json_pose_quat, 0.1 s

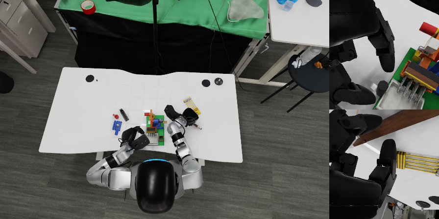R 338 -163 36, 0 -1 -100, 80 -59 0, 23, tips 4 71 133, 2 101 128, -42 45 65. L 220 94 65, 0 -47 -88, -100 -3 1, 39, tips 13 -61 128, 11 -108 133, -36 -43 61. Camera -3 -33 1091, 36 0 -93, -2 -100 0
{"right": {"position": [0.338, -0.163, 0.036], "rotation": [0.003, 0.893, 0.451, -0.002], "gripper": 0.023, "thumb": [0.004, 0.071, 0.133], "index": [0.002, 0.101, 0.128], "middle": [-0.042, 0.045, 0.065]}, "left": {"position": [0.220, 0.094, 0.065], "rotation": [0.174, 0.699, -0.673, 0.171], "gripper": 0.039, "thumb": [0.013, -0.061, 0.128], "index": [0.011, -0.108, 0.133], "middle": [-0.036, -0.043, 0.061]}}

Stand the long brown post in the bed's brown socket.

{"right": {"position": [0.339, -0.162, 0.035], "rotation": [0.010, 0.892, 0.453, -0.008], "gripper": 0.030, "index": [0.003, 0.100, 0.128]}, "left": {"position": [0.220, 0.095, 0.066], "gripper": 0.045, "index": [0.011, -0.107, 0.133], "middle": [-0.036, -0.043, 0.060]}}
